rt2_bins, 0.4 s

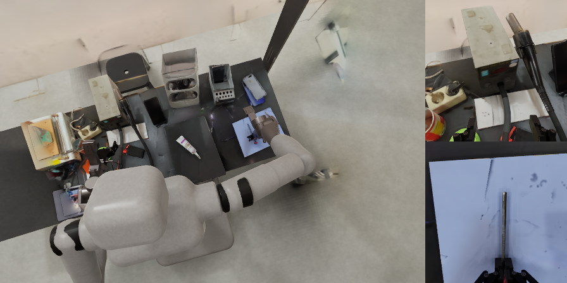R 259 -467 19, 0 0 -100, 11 -99 0, 4. L 362 238 223, 81 -11 -58, -14 -99 -1, 70. Camera 1 -172 1449, 20 -5 -98, -25 -97 0

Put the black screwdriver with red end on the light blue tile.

0 128 128 128 128 128 128 190 128 128 128 128 128 128 0
